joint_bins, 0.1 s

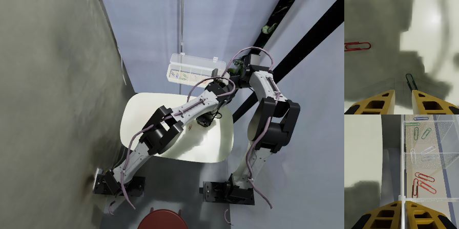R joints -6 124 96 -49 -46 -87, 467 -160 96, 23 70 -68, 97 -14 19, 2. L joints -49 141 123 -75 1 -111, 307 -122 34, -3 2 -100, 88 -47 -4, 15. Camera 8 16 817, 38 2 -92, 7 -100 1

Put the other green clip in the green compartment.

128 128 128 128 128 128 0 128 130 130 127 129 128 38
